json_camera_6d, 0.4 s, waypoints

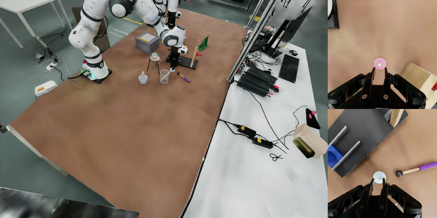R 77 -375 1306, -12 57 81, 48 75 -45, 30. L 67 -807 1559, -7 58 81, 90 39 -20, 33. Camera 876, 7 -58 -81
{"right": {"position": [0.077, -0.375, 1.306], "rotation": [0.867, -0.341, 0.363, 0.484, 0.749, -0.452], "gripper": 0.030}, "left": {"position": [0.067, -0.807, 1.559], "rotation": [0.428, -0.720, 0.546, 0.901, 0.385, -0.199], "gripper": 0.033}}

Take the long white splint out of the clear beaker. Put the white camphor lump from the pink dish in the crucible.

{"right": {"position": [0.081, -0.390, 1.282], "rotation": [0.941, 0.316, -0.122, -0.328, 0.758, -0.564], "gripper": 0.030}, "left": {"position": [0.067, -0.808, 1.558], "rotation": [0.424, -0.720, 0.548, 0.903, 0.382, -0.197], "gripper": 0.034}}
